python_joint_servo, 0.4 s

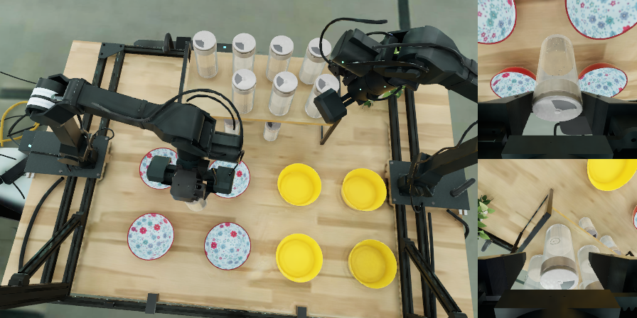R joints -17 85 97 -86 10 32, 117 -193 265, 24 19 -95, -62 78 0, 80. L joints -8 104 90 -75 24 89, -103 126 153, -41 3 -91, -9 -100 0, 56. Camera -272 15 926, 32 1 -95, 8 -100 2
right.servo_j([-0.303, 1.491, 1.685, -1.500, 0.168, 0.561])
right.gripper.move(0.080)
left.servo_j([-0.144, 1.823, 1.570, -1.302, 0.421, 1.555])
left.gripper.move(0.056)

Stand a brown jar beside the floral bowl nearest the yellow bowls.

right.servo_j([-0.363, 1.558, 1.664, -1.401, 0.151, 0.500])
left.servo_j([-0.147, 1.870, 1.512, -1.243, 0.413, 1.668])
left.gripper.move(0.016)
